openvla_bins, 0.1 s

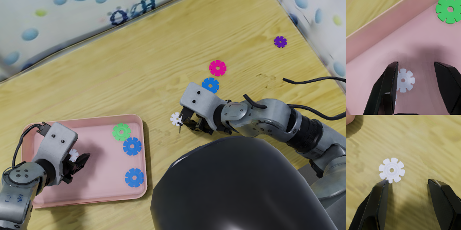R 40 -3 719, -55 -6 83, 48 -84 26, 41. L -203 77 687, 31 -25 92, 86 49 -16, 41. Camera 713, 0 -28 -96

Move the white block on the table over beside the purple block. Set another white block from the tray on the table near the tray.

126 129 128 128 127 127 127 127 128 128 128 128 128 129
